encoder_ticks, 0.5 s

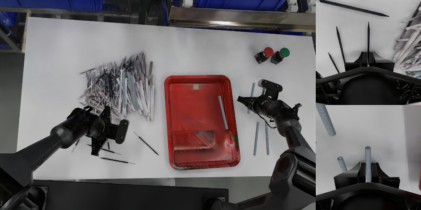R joints -23 116 -64 10 23 -18, 397 -451 16, 37 -8 -93, 22 98 0, 8. L joints -37 104 -50 -19 38 80, 229 89 14, -3 -22 -98, 99 -16 1, 2. Camera 149 23 863, 23 -12 -97, 7 -99 14
1790,3372,1319,2158,2309,1839,8,1631,3229,1479,1827,2479,2958,2

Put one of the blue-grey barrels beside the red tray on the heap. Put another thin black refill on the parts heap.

1797,3333,1293,2131,2392,1871,0,1629,3197,1425,1869,2571,2909,0
